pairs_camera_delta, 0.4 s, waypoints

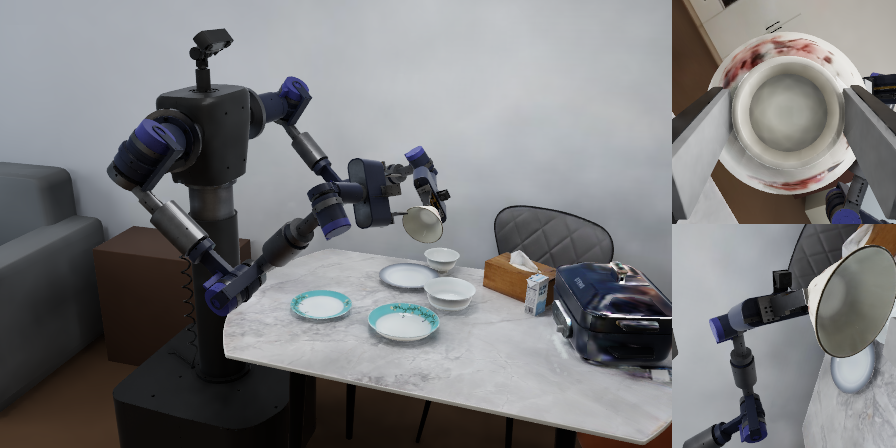R 156 -74 1569, 61 -3 80, 15 99 -8, 90. L 259 -31 1728, -12 40 -91, -46 -83 -31, 47. Camera 907, 0 -94 -34

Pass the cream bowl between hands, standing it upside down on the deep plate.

R: position x=+1 y=+4 z=+5 rotation rx=-0.2 ry=-0.4 rz=+0.3 grip=-1 | L: position x=-65 y=+113 z=-14 rotation rx=+18.6 ry=+15.9 rz=-12.9 grip=-45
